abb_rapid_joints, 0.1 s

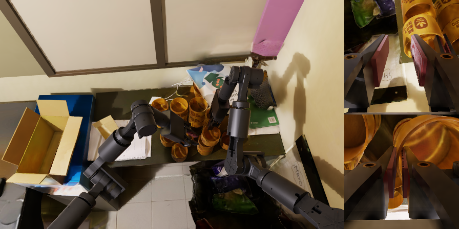R joints -27 104 136 -77 -26 126 83, 533 -171 189, -7 14 -99, -100 2 7, 6. L joints 10 103 -76 -71 -46 103 -158, 447 -88 256, 2 -54 -84, 99 -8 7, 27. Camera 17 18 1270, 48 -2 -88, -7 -100 -2
T_ROB_R: MoveAbsJ [-26.6,103.9,136.1,-77.3,-26.4,125.7,83.4], vmax, fine, tool0;
T_ROB_R: g_MoveTo 5.7;
T_ROB_L: MoveAbsJ [9.7,103.0,-75.7,-70.6,-46.1,102.6,-158.4], vmax, fine, tool0;
T_ROB_L: g_MoveTo 27.2;

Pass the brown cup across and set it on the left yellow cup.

T_ROB_R: MoveAbsJ [-24.4,106.8,135.2,-73.5,-26.4,122.7,87.7], vmax, fine, tool0;
T_ROB_R: g_MoveTo 0.0;
T_ROB_L: MoveAbsJ [10.3,103.0,-75.8,-70.7,-46.1,102.4,-158.3], vmax, fine, tool0;
T_ROB_L: g_MoveTo 28.2;
